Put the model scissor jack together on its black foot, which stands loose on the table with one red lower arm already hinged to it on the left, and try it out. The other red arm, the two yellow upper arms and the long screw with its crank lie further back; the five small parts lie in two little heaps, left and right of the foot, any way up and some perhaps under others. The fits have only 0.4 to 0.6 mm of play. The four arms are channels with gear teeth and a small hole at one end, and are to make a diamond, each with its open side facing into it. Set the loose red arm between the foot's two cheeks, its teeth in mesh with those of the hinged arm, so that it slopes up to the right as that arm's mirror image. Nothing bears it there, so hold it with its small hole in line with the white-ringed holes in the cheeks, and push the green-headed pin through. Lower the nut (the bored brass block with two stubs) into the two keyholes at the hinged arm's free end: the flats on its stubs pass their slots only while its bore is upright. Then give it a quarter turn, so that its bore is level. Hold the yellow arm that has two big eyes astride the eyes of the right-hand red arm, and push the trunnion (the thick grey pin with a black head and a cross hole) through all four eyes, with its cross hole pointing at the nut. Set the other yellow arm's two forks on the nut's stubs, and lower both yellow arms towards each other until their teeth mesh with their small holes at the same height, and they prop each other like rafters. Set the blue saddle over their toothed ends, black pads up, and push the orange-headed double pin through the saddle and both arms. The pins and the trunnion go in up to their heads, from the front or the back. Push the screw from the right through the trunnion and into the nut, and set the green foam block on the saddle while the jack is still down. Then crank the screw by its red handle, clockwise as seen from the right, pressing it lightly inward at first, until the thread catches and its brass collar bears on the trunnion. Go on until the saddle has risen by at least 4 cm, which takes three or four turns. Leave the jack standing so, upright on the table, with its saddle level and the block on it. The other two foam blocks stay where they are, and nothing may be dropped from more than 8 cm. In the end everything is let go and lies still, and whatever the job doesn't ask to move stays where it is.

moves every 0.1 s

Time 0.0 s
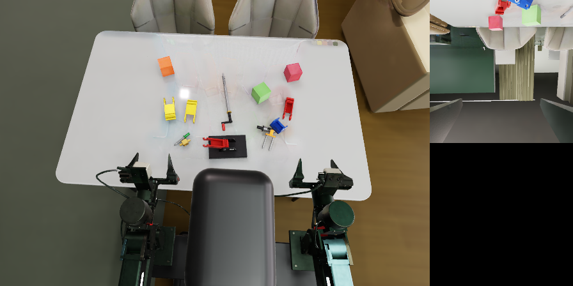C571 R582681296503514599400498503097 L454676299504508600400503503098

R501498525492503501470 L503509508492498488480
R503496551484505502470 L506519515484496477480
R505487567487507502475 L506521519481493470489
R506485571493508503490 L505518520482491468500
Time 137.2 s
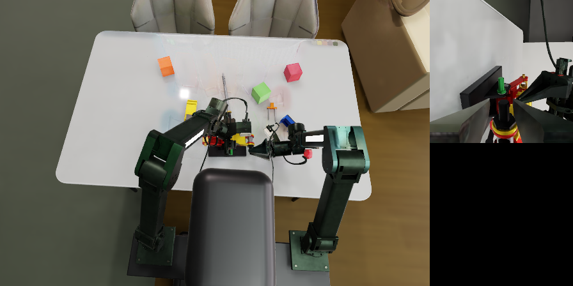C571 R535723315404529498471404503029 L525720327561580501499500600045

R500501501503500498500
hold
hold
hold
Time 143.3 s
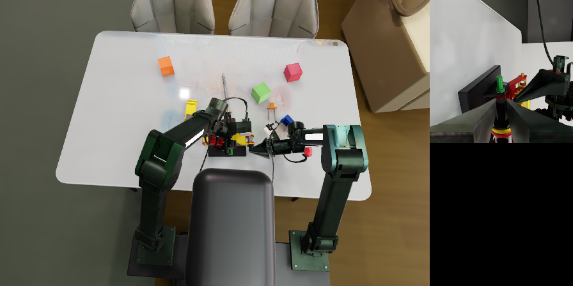C571 R535722317404528497471404506015 L525720328560580501499499600045

R501501507503500499517
R501500504502500500513
R500493497499500504500
R500492497498501505500
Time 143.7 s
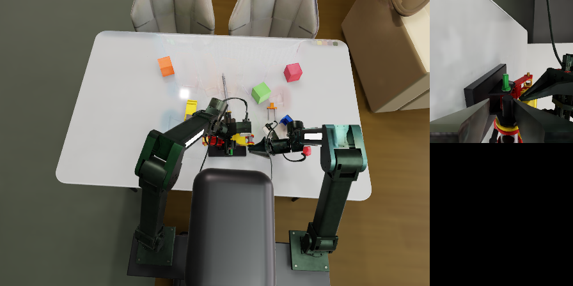C571 R535724317405532497468406504029 L525720327561579501500499600045

R499492498499501505500
R499492498499501505500
R499492498498500504500
R499492499498500504500
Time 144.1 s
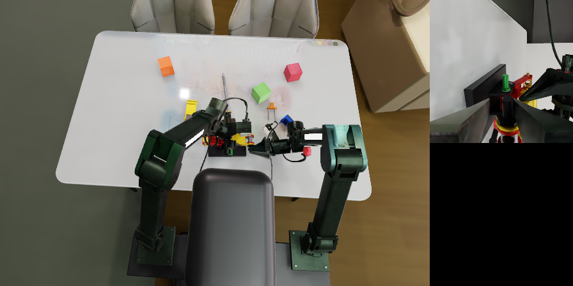C571 R535724317405532497468405505030 L525720327561579501500500600045

R499492499499500504500
R499492500500501504500
R499493500500501504500
R499494502500500503500
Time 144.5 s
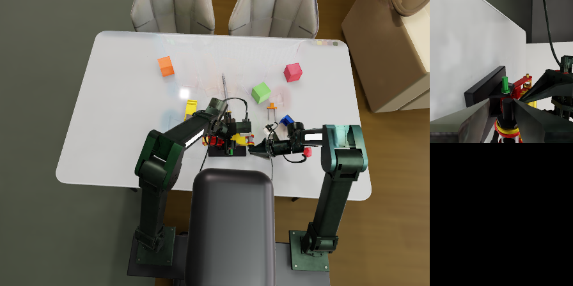C571 R536724316405531496469405506030 L525720327561579501499500600045

R499494503501500503500
R499495502501500503500
R499496501
R499498500
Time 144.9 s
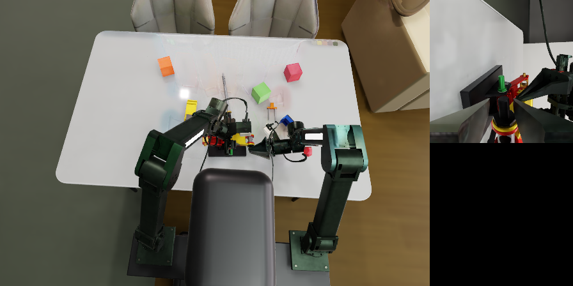C571 R535723317404529496471405506030 L525720327561579501499500600045

hold
hold
hold
R500501498503501499500
R500502496507501498500
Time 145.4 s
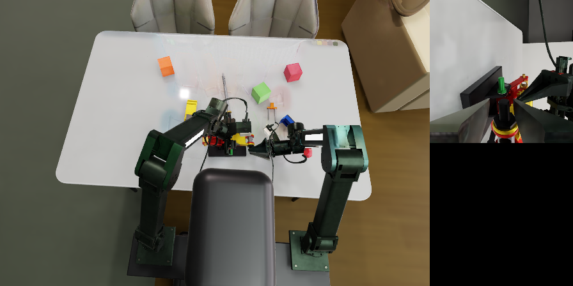C571 R535723315404529497471404505030 L525720327561579501499500600045

R500501499506501498500
R500501502503500498500
R500501501
R500501501
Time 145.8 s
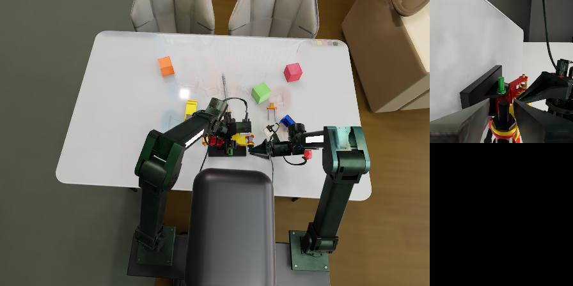C571 R535723315404529499471404501030 L525720327561579501499500600045

hold
hold
hold
hold
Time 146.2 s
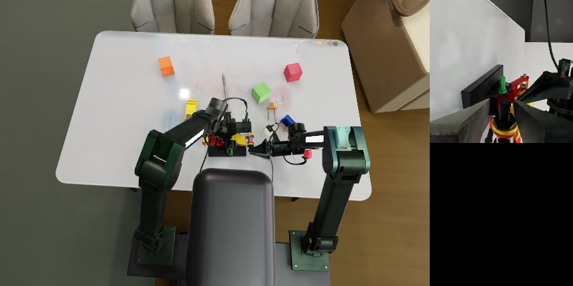C571 R535723316405530499470405501030 L525720327561579501499500600045

R500500500500500499471
R500500500500500499471
R501502500500500499484
R502503499500500499488
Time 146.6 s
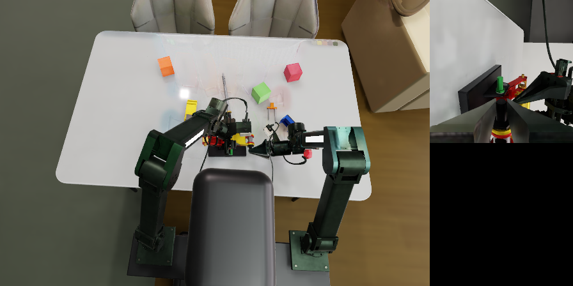C571 R535722316405530499470405500013 L525720327561579501499500600045

R501503500500500499488
R501503500500500499488
R501503500
R501502500
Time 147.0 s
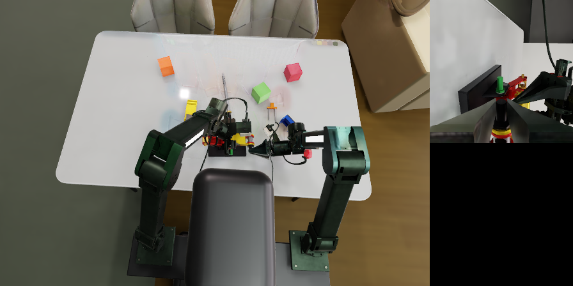C571 R535722316405530499470404500013 L525720327561579501499500600045

R501502500
R501502500
R501502500
R501502500
R501502500
R501502500
R501502500
R501502500
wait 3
R500499501
R500496502
R503498504
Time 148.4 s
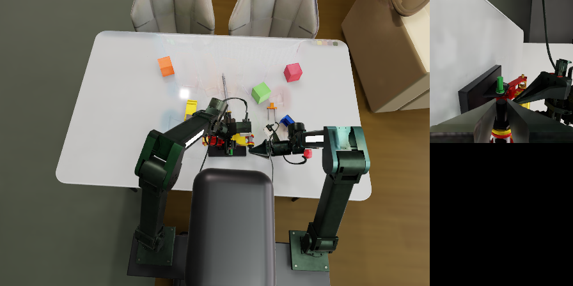C571 R535722316405530498470405501013 L525720327561580501499500600045

R506501505
R504504506
R501507507
R498506508
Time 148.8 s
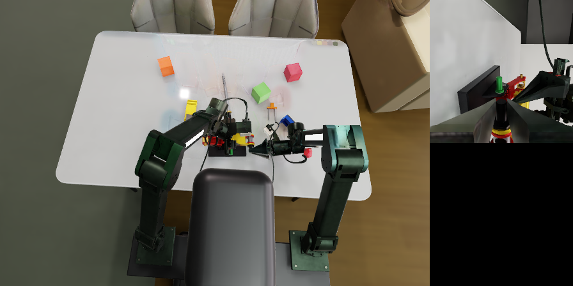C571 R535722316404527497473404501013 L525720327560580501499500600045

R495504509502501497490
R496500510502501496490
R498497512503501496490
R502498513503500496490
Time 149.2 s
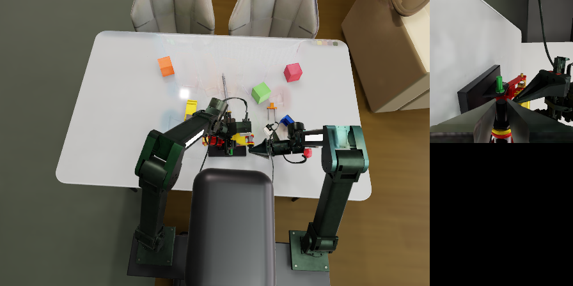C571 R535722316404528498472404504013 L525720328560580501499499600045

R506499514504500497490
R505502513505500498490
R504506513505501499490
R500506513505502499490
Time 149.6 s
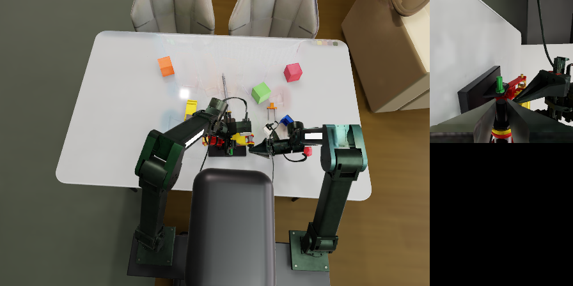C571 R535722316404527496473404505013 L525720328560580501498500600045

R496506512505502497490
R496502513506501496490
R496499513506501495490
R499498513506500495490 L500499498
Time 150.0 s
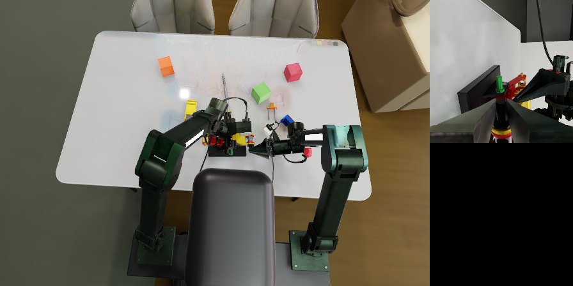C571 R535722316404528497472404506013 L525720328560580501498500600045

R502497513507500497490
R503497513507500498490
R501500512507500499490
R500502512507500499490
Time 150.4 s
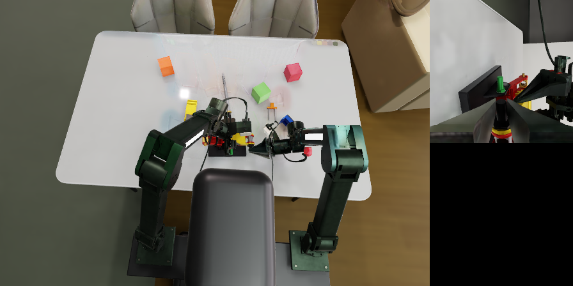C571 R535722316404529496471405506013 L525720328560580501498500600045

R500502513507501499490
R500502513507501498490
R500502513507500498490
R500502513507500498490
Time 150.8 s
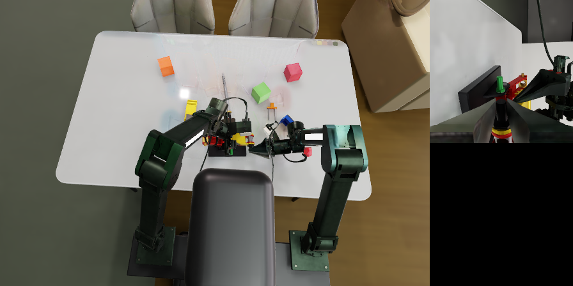C571 R535722316404528496472404506013 L525720328560580501498500600045

R500502513507500498490
R500501513507501498490
R500502513507501497490
R500502513507501497490
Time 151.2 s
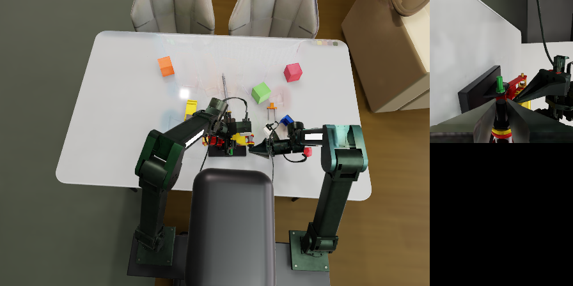C571 R535722316404528497472404506013 L525720328560580501498499600045

R500502513507500497490
R500502513507500497490
R500502512507500497490
R500502513507500497490
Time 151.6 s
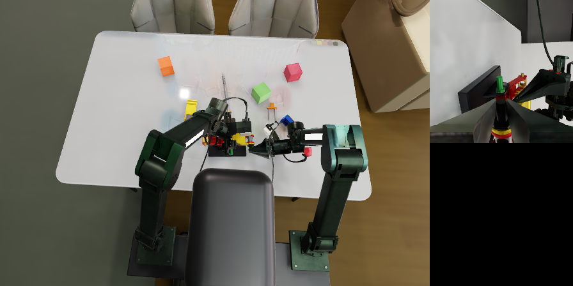C571 R535722316404528497472404506013 L525720328560580501498499600045

R500502513507500497490
R500501509505500498516
R500501507504500499517
R500500503502500500513
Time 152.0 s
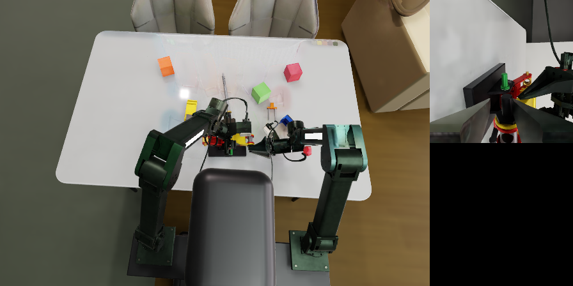C571 R536724318405532497468405505028 L525720327561580501499499600045

R498494496498500504500
R498493496499500504500
R498493498499500504500
R498493498500500504500
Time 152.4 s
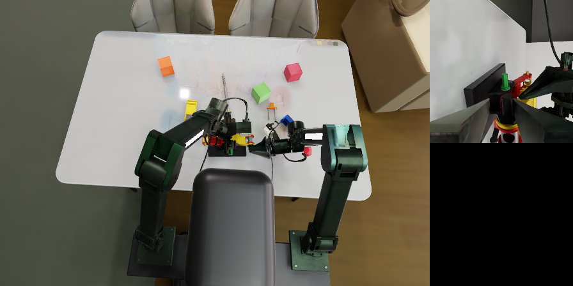C571 R536724317405531497469405506029 L525720327561580501500499600045

R498493498500500504500
R497493498500500504500
R497493498500500504500
R497493499500499503500
R497494500
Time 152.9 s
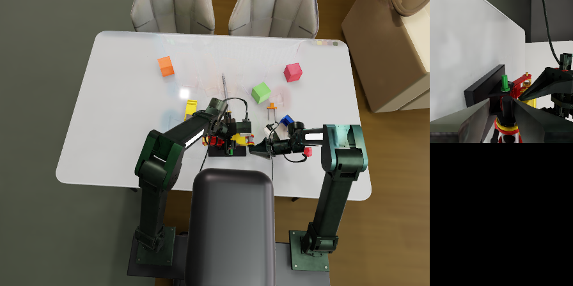C571 R536724317405531497469405507029 L525720327561580501499500600045

R498495501
R498495502502500503500
R498495501
R498496501
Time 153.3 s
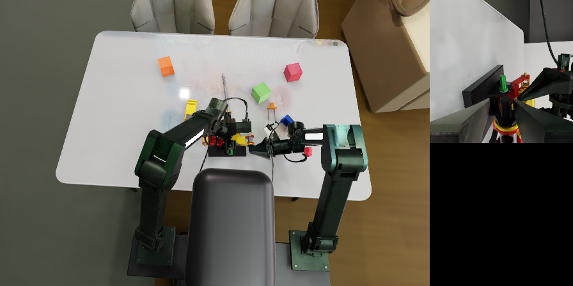C571 R536723317404529497470405507029 L525720327561580501499500600045

R499497501
R499498501
hold
hold
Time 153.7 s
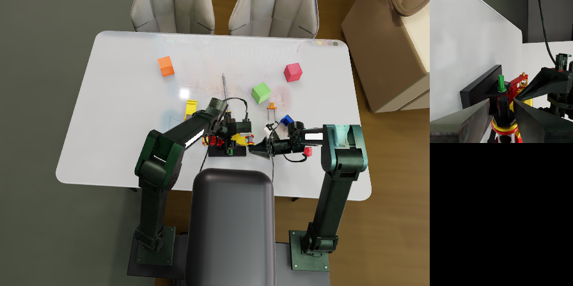C571 R535723317404528497471404507029 L525720327561580501499500600045

hold
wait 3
R500501497503500498500
R500502495507501497500
R501503497506501497500
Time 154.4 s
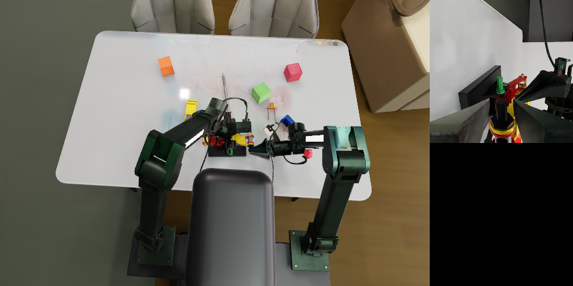C571 R535722316404529499471404502029 L525720327561580501499500600045

R501504500503500498500
R501503500
R501503500
R501503500
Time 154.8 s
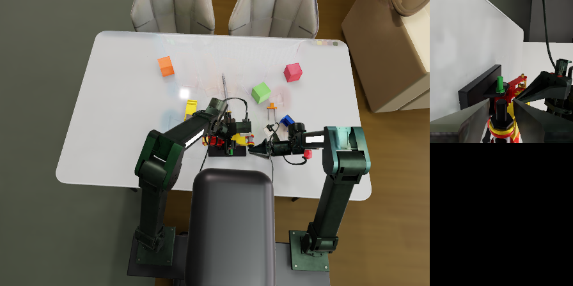C571 R535722316404530499470404500029 L525720327561580501499500600045

R501503500
R501503500
R501502500
hold
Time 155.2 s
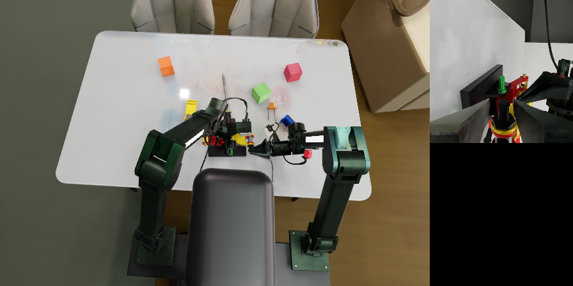C571 R535723316405531499469405500029 L525720327561580501499500600045

hold
hold
R500501500500500500471
R500500500500500500471
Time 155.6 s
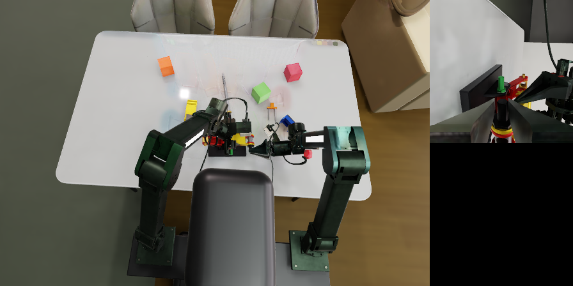C571 R535722316404530499470404500015 L525720327561580501499500600045

R500501500500500499484
R501503499499500498488
R501503499499500498488
R500502500500500498488
R500502500
R500502500
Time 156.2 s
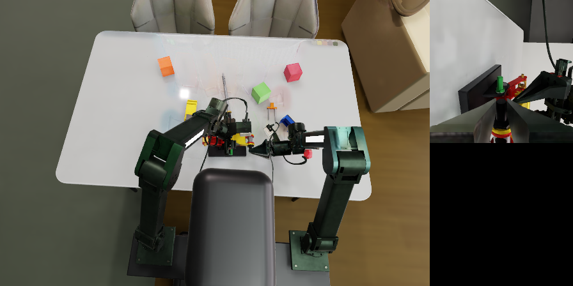C571 R535722316404530499470404500013 L525720327561580501499500600045

R500502499
R500502499
R500502499
R500502499
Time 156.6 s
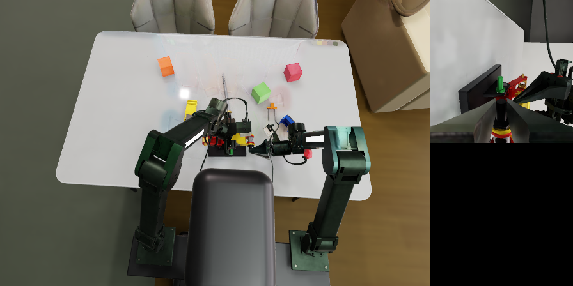C571 R535722316405530499470405500013 L525720327561580501499500600045

R501502499
R501502499
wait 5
R500502500500500499517
R500502500500500499517
R500501500499500500514
R498495500499500504500
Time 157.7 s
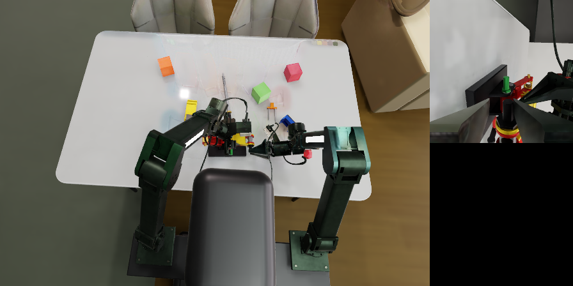C571 R536724316406534499466406500029 L525720327561580501499500600045

R498494500500500504500
R498495501500500503500
R498495501
R498495501
R499495501
R499495501
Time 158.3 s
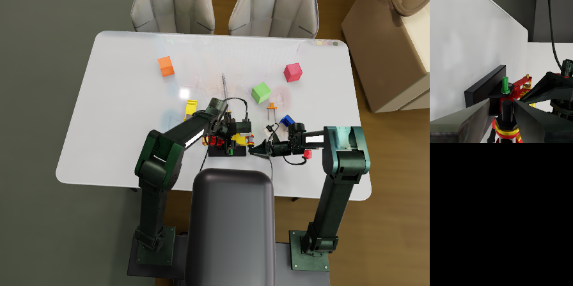C571 R536724316405532499468405501030 L525720327561580501499500600045

R499496501
R499498501
R500498501
hold
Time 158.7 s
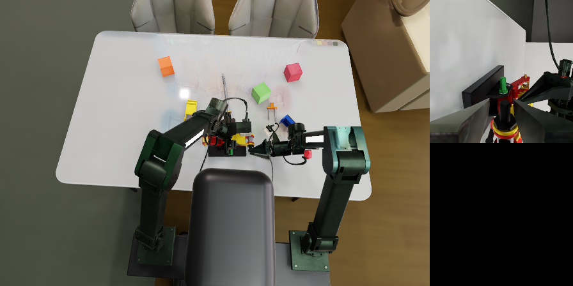C571 R535723316405531499469405501030 L525720327561580501499500600045

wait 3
R508497500 L500502501500500497490
R514495500 L500503501500500495490
R516495500 L500503502501500493490
R509497498 L500503502501500496490
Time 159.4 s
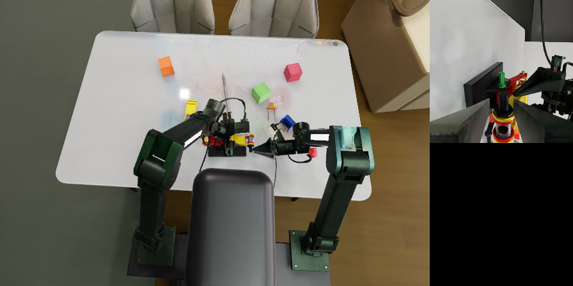C571 R540721316405531499469405500030 L525721327565576501499500600045

R507499498 L500503502501500496490
R508499498 L500503502501499497490
R509499499 L500503503500499496490
R508500498 L500503503500500497490
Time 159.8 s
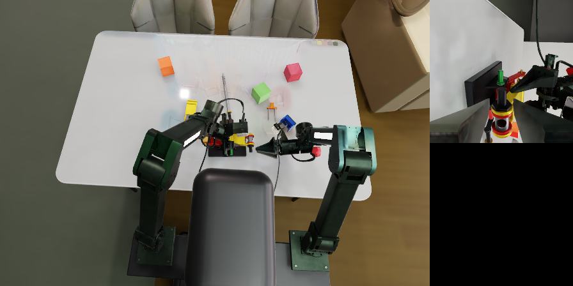C571 R542720316405530499470405500030 L525721327568573501499500600045

R508501498 L500503503501500497490
R509501498 L499503503501499497490
R507501497 L499503503501499497490
R503502497 L499502503
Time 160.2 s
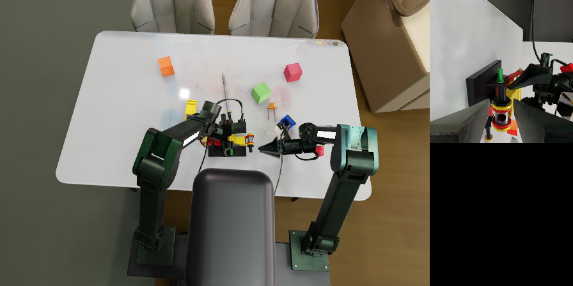C571 R545719316405530500470405500030 L525722327571571501499500600045

R501503497 L499502503
R501503498 L500502503
R501503498 L500502503
R501503498 L499502503
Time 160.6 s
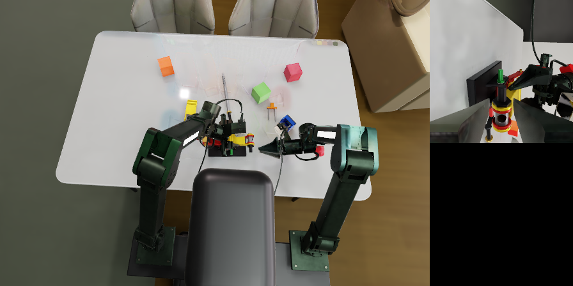C571 R545719316405530499470405500030 L525722327571570500499500600045

R501502499 L499501503
L499501503
L499501503
L499501503
L499501503
L499501502
L499501502
L499501502
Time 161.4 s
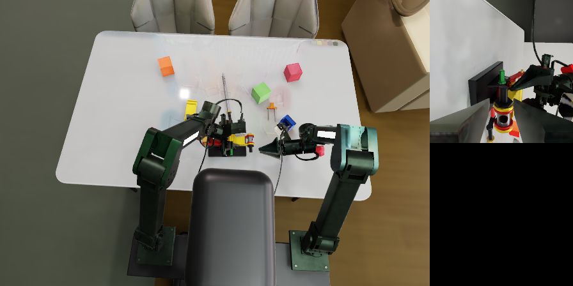C571 R545720316405531499469405500030 L525722327571570501499500600045

L499501502501500501517
L499501502501500501517
L499501502501500501516
L498498507503499501500
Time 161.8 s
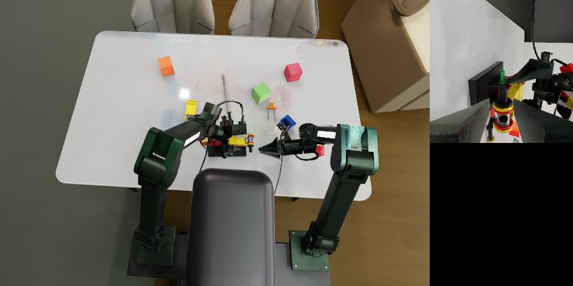C571 R545720316405531499469405500030 L525723325571570498500503600061

L498498508503499501500
L498498507503498501500
L498499505
L498499503
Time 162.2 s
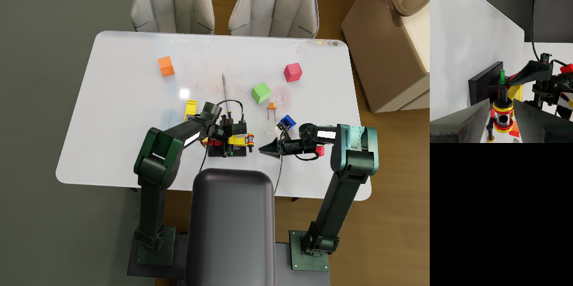C571 R545720316405531499469405500030 L525723327571571500499500600061

L499499502
hold
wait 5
R496487502511494497508 L488489500
R492474504522487494508 L477477500
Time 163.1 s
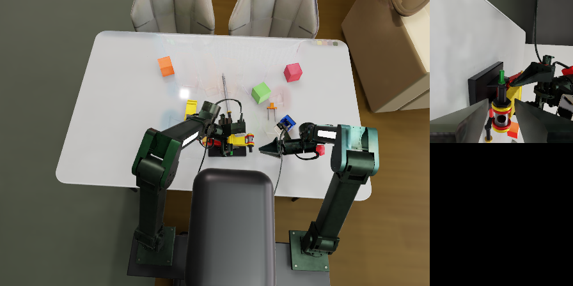C571 R545717316406533497467406492034 L523720328570571502498500600061

R488467507530482493513 L468476509496487504500
R486470507531481493509 L467482516492476507500
R485479507530482492513 L464493525488467510500
R484482509531482492509 L460498532487463511500
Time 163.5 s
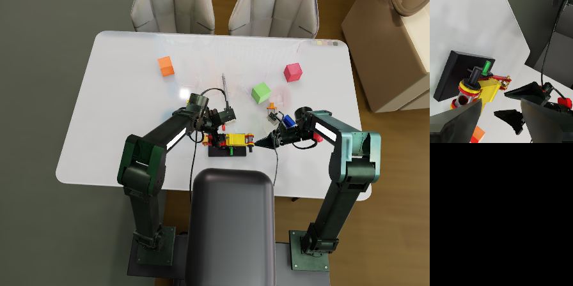C571 R540708319410543491465418455048 L512713334563576513474505597061

R484488511531482493505 L454502538487461511500
R483492511531482493500 L452504540488462511500
R483498511532482493508 L450512541487462511500
R484500513533482492508 L449517539487462512500
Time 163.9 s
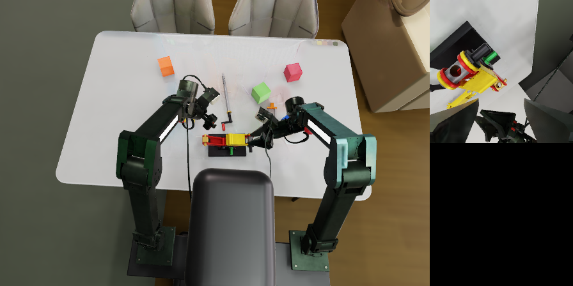C571 R533705323418556489475448419058 L493714352538588529428509568061

R485505514533481492505 L452522536487462512500
R486508514533481493500 L455525533487461511500
R488512512532482493500 L461532527487461511500
R489515511532482493500 L465536522487461511500
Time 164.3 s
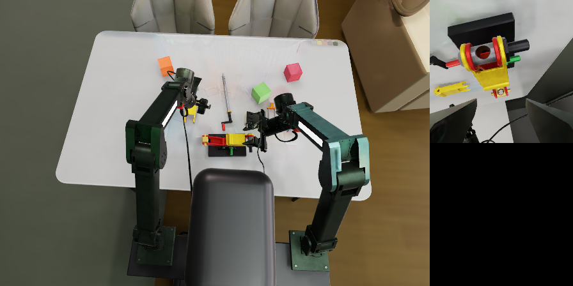C571 R528708326425566494491480402061 L479721365514595529405505532061

R493510507521489496500 L479526510491475508500
R497502505510495499500 L490513500495489504500
R499497503503499500500 L497503498498497501500
R499497502 L498502500
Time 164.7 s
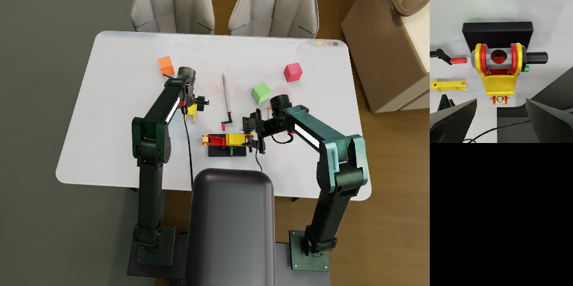C571 R527712328428570498501498400061 L474727367503597524401500511061

R499497502 L498503499
R499497502 L498503499
R499497502 L498503500
R499497501 L499503499
